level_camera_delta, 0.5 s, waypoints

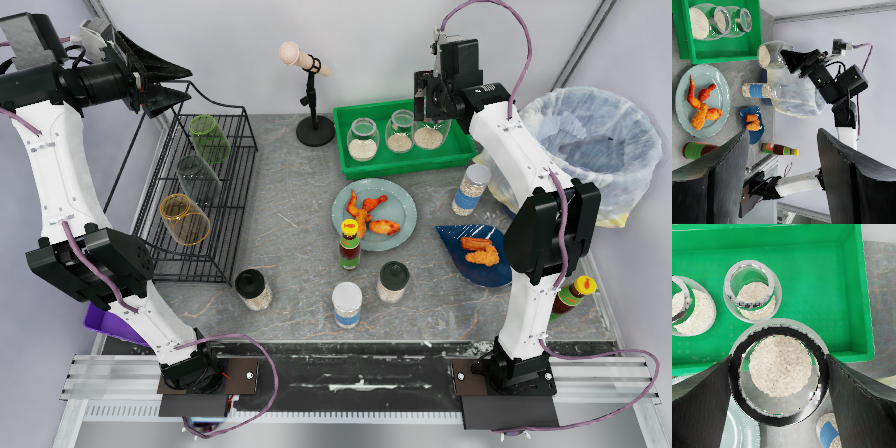R 207 622 662, -3 58 81, 100 -3 6, 66. L -282 440 539, 69 30 66, 39 -92 1, 48. Camera 860, -2 87 50, 100 3 0

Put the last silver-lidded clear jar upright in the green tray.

R554497578512497504459 L500500500500500500499
